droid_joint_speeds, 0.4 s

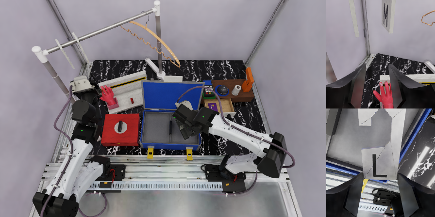R joints 56 76 65 -64 19 27, 166 -127 144, 41 1 -91, 40 -90 18, 57. L joints -12 43 39 18 -30 8, 305 335 359, 92 32 22, 33 -94 -1, 37. Camera -171 12 947, 50 0 -86, 0 -100 0

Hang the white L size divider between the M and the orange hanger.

[0.39, 0.44, 0.33, -0.09, 0.52, -0.10, 0.50, -0.02, -0.03, 0.35, -0.91, 0.23, -0.60, 0.56]
